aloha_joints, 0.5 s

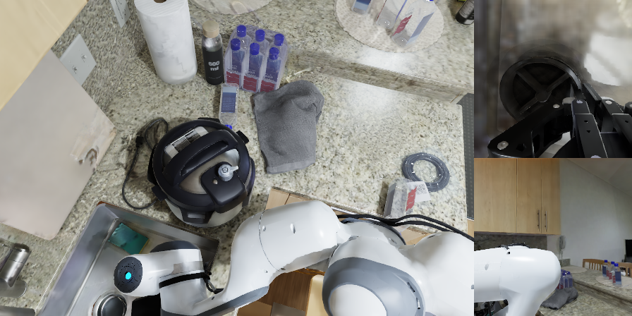R joints 60 87 43 -65 -66 121 108, 667 -53 26, -15 -12 -98, 98 14 -16, 7. Camera 485 -5 1014, 11 -44 -89, -96 -27 1
[1.043, 1.526, 0.744, -1.131, -1.160, 2.115, 1.885, 0.08]

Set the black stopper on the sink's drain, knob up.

[0.932, 1.270, 0.811, -1.392, -1.090, 2.043, 1.921, 0.00]
